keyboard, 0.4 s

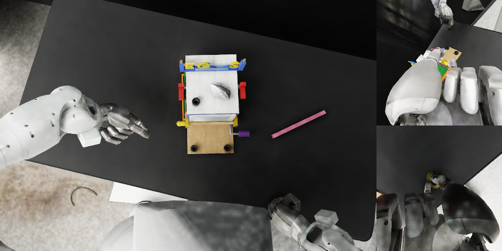R 305 1003 -87, 24 80 56, 93 -1 -38, 9, tips -41 -85 193, -39 -99 192, -24 -78 96, -5 -82 91, 16 -87 80. L -117 861 105, 82 18 -54, -11 98 16, 26, tips -45 77 196, -44 111 196, -25 77 99, -5 79 94, 14 83 85. Camera 1012, 0 99 15, 100 0 0

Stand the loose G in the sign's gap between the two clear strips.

R> a17 s1 e14 x1 L> z2
